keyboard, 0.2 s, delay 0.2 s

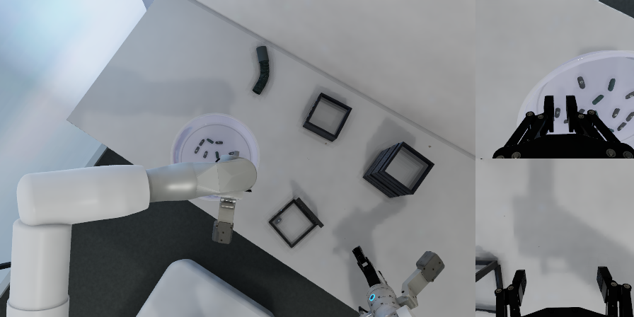R 310 1061 -109, 8 93 37, 63 24 -74, 72. L -7 1089 74, 0 100 -1, -99 0 17, 13. Camera 1158, 0 99 13, 100 0 0

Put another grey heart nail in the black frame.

L> a7 f12 w5 q3 x1
